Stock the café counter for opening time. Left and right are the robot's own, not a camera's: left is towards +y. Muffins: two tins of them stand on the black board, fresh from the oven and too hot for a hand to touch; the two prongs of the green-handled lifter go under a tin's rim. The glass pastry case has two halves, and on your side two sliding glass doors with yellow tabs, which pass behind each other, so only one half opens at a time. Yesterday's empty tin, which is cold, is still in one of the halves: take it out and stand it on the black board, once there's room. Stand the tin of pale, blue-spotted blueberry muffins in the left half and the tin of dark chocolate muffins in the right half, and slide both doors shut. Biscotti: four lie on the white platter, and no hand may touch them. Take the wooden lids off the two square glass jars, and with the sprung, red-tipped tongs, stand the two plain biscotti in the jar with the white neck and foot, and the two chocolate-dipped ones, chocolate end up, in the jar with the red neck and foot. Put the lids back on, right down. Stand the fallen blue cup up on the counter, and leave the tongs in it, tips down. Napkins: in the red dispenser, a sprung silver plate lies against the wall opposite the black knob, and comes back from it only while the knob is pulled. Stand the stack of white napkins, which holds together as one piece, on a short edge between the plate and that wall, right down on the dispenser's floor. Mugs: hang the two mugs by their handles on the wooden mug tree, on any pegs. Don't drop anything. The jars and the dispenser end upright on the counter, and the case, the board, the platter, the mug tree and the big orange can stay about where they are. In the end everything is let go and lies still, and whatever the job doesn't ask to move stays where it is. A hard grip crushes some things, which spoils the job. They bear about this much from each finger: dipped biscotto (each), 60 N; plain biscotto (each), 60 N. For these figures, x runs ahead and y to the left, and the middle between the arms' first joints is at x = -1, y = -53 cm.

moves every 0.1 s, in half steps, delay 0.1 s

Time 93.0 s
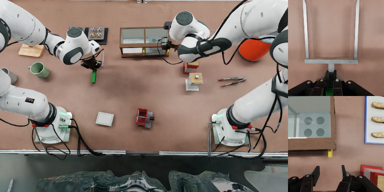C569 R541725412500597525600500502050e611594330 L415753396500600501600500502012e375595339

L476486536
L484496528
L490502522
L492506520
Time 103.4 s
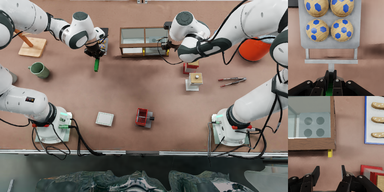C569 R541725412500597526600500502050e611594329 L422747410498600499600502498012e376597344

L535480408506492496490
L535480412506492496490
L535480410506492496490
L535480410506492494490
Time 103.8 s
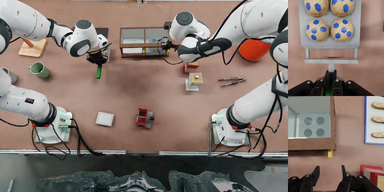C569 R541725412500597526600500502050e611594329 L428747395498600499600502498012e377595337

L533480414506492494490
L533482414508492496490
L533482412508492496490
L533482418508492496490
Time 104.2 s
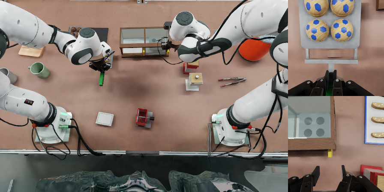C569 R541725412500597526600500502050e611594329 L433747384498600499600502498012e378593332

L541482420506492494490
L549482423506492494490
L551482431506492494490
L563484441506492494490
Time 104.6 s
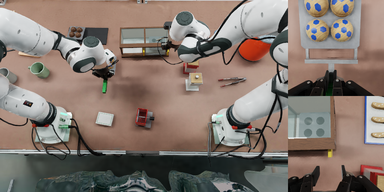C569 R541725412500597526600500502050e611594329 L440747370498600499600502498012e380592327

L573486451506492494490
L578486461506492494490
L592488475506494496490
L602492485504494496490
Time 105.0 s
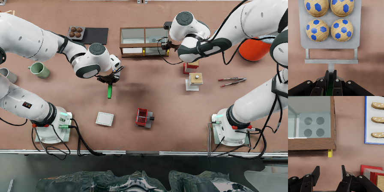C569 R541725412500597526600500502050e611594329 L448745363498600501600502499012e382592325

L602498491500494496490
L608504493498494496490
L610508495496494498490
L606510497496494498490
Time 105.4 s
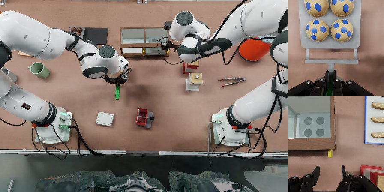C569 R541725412500597526600500502050e611594329 L461744362500600503600500499012e385594329

L598510505
L584510513
L570510517
L558510519
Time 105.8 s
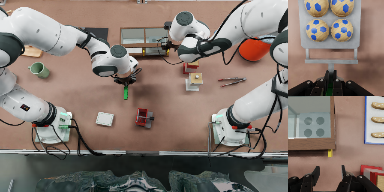C569 R541725412500597526600500502050e611594329 L473745362500600501600500500012e391598336

L544506513
L530506516
L520504518
L514504522
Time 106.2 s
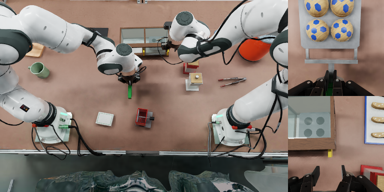C569 R541725412500597526600500502050e611594329 L478746364500600500600500500012e394601340

L514504524
L514504522
L514504522
L514504518
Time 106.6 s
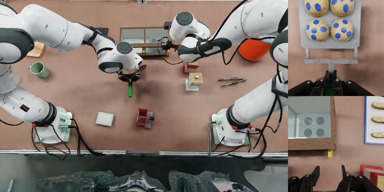C569 R541725412500597526600500502050e611594329 L478746367500600501600500501012e394601341

L514504512
L512502508
L512502506
L512500504
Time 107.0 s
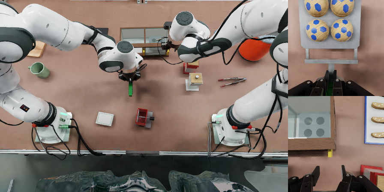C569 R541725412500597526600500502050e611594329 L479747368500600501600500502012e395602342

L512500504
L510500504
L508502502
L504502500
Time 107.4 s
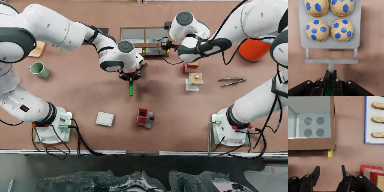C569 R541725412500597526600500502050e611594329 L480747368500600501600500502012e395602342

hold
hold
hold
hold
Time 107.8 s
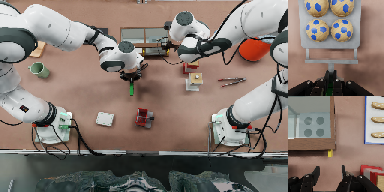C569 R541725412500597526600500502050e611594329 L480747368500600501600500501012e396603342

hold
L500498512
L500500522
L500500532
L502502538
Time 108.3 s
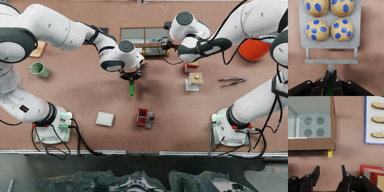C569 R541725412500597526600500502050e611594329 L480747370500600502600500502012e396603343

L502502540498504500490
L502504540
L502504530498506500490
L502504518
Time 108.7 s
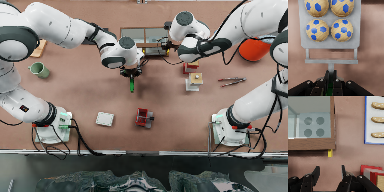C569 R541725412500597526600500502050e611594329 L480747376500600502600500503012e396604344

L502504508
hold
hold
hold
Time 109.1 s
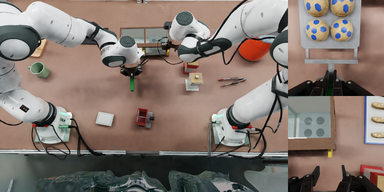C569 R541725412500597526600500502050e611594329 L481747377500600502600500503012e396604345

hold
hold
hold
hold
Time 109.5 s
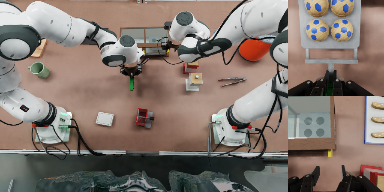C569 R541725412500597526600500502050e611594329 L480747377500600502600500501012e396604346

L500500512
L500500528
L501500544
L501500552
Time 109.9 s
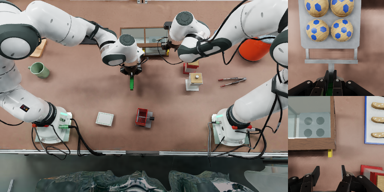C569 R541725412500597526600500502050e611594329 L480747379500600502600500500012e396605347

L501502556
L501504556
L499506562
L499506566
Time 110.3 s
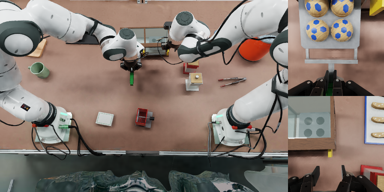C569 R541725412500597526600500502050e611594329 L480747387500600501600500501012e396606350

L499506570
L501506572
L501506572
L503508572
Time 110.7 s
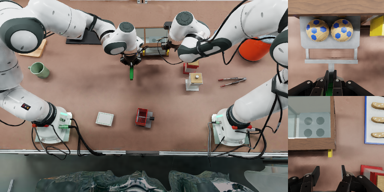C569 R541725412500597526600500502050e611594329 L479747399500600501600500501012e396609354

L503508568
L503506560
L503506550
L502504534
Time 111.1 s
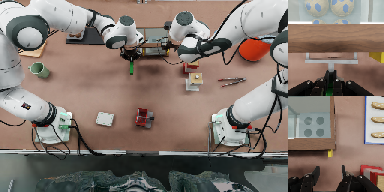C569 R541725412500597526600500502050e611594329 L479748408500600501600500501012e396612358

L502504528
L502502524
L502502524
L500502524
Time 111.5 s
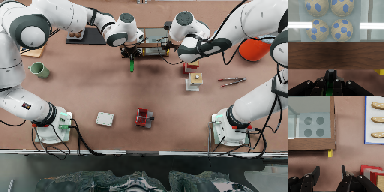C569 R541725412500597526600500502050e611594329 L479748411500600501600500501012e396614360

L500502524
L498502524
L500502520
L500502516
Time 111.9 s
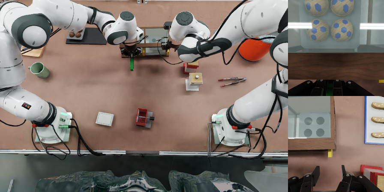C569 R541725412500597526600500502050e611594329 L479748414500600501600500501012e396615361

L500502510
L500502506
hold
hold
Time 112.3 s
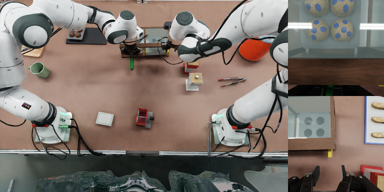C569 R541725412500597526600500502050e611594329 L479748415500600501600500501012e396616361

hold
hold
hold
hold
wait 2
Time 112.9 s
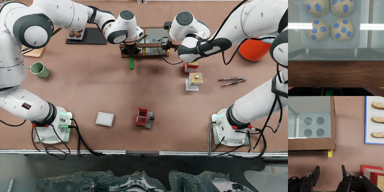C569 R541725412500597526600500502050e611594329 L479749416500600501600500501012e397616361

L502512498
L500522500
L500534500
L502540502
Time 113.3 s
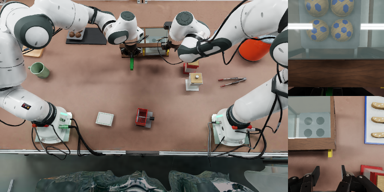C569 R541725412500597526600500502050e611594329 L479750415499600501600501500012e398616362

L504532504
L506520504
L504512502
L504506502
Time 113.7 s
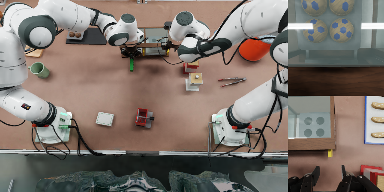C569 R541725412500597526600500502050e611594329 L479754416499600501600501500012e399618363

L504504488
L504504474
L502506462
L499504452
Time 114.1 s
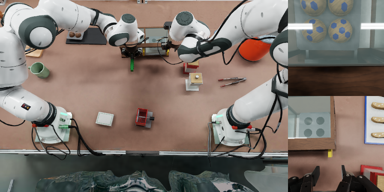C569 R541725412500597526600500502050e611594329 L480754415499600501600501500012e399618363

L495504458
L492500468
L488494478
L486492486
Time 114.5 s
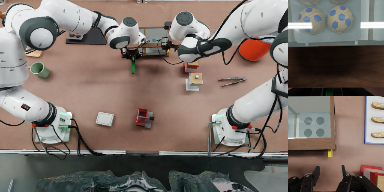C569 R541725412500597526600500502050e611594329 L481755411499600501600501499012e400618362

L486492486
L486492486
L486494490
L490494494
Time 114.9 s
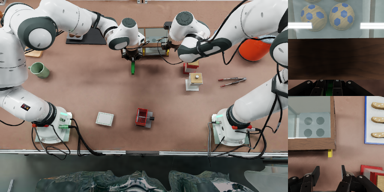C569 R541725412500597526600500502050e611594329 L480754409500600501600500501012e399617361

L494496476
L499500454
L503500434
L505498422
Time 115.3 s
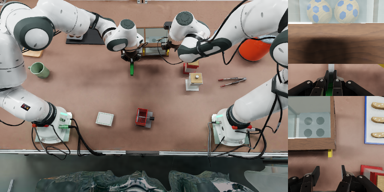C569 R541725412500597526600500502050e611594329 L479754406500600502600500501012e398615359

L507494412
L507490406
L507490426
L505488426
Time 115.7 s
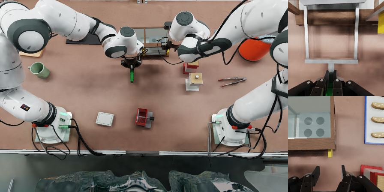C569 R541725412500597526600500502050e611594329 L480754393500600501600500501012e398611355

L505486432
L507488434
L507490452
L507490458
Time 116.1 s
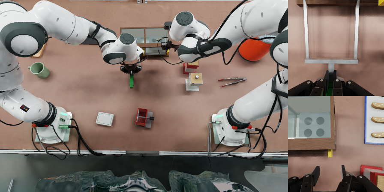C569 R541725412500597526600500502050e611594329 L479752383500600501600500501012e398608350

L510492464
L512492466
L512492468
L514492470
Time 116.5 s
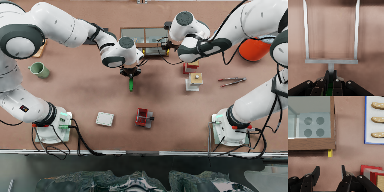C569 R541725412500597526600500502050e611594329 L479752378499600502600501501012e398606347

L514492474
L514492476
L514492476
L514494476
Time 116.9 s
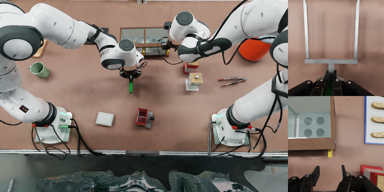C569 R541725412500597526600500502050e611594329 L479751374499600502600501501012e398605346

L514494482
L514494488
L514494494
L516494496
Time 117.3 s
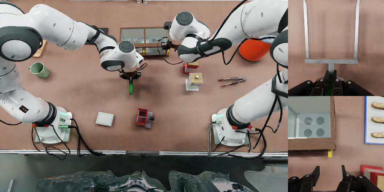C569 R541725412500597526600500502050e611594329 L479751372499600502600501501012e397605345

L514496496
L514496496
L512498498
L508500500
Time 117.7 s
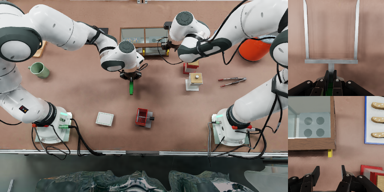C569 R541725412500597526600500502050e611594329 L480750371500600502600500501012e398604344

L506500504
L502502504
L500504504
L498504502
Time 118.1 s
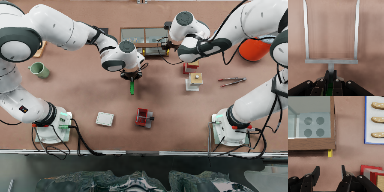C569 R541725412500597526600500502050e611594329 L481750372501600502600499502012e398604344

L498504502
L500504500
L500504500
L500504500
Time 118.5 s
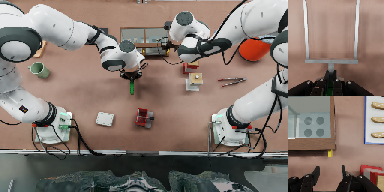C569 R541725412500597526600500502050e611594329 L480750372500600502600500502012e398604344

L502504500
L502504500
L502504500
hold
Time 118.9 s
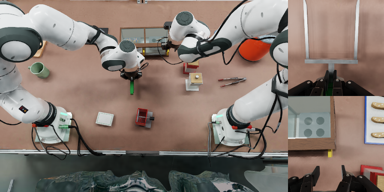C569 R541725412500597526600500502050e611594329 L480750372500600502600500501012e398605344

hold
hold
hold
hold
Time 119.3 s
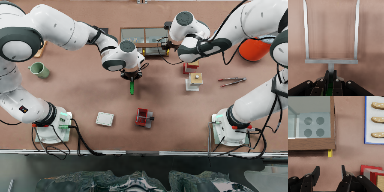C569 R541725412500597526600500502050e611594329 L481751372500600501600500501012e398605345

hold
R472504498504500500500 L472492494
R446508497508500500500 L442484489
R420514497512500500500 L414478483
R422518497508500502500 L412474483
R414526499506498502500 L402466481504498498490
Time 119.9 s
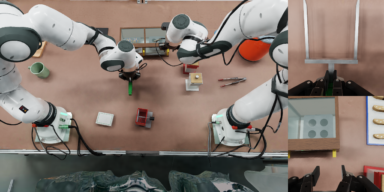C569 R536724412500595530600500502050e610594330 L476751371499600499600501501012e396604343

R412530505508498500500 L396460479
R406534507510500500500 L388460475504498496490
R420532507508500500500 L402466481506498498490
R418534507508500500500 L396466487508498498490
